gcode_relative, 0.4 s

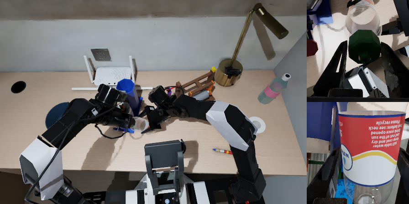R 285 71 115, -8 76 -65, -98 -18 -8, 61. L 272 110 203, 18 -40 -90, -40 -86 31, 36. Camera 1 15 851, 47 -1 -88, -12 -99 -5

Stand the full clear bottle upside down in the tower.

T1 G91 G1 X0.0 Y-0.1 Z-0.8 A0.0 B0.0 C0.0 S40.4
T2 G91 G1 X1.4 Y0.1 Z6.4 A-0.5 B-0.9 C0.2 S15.9
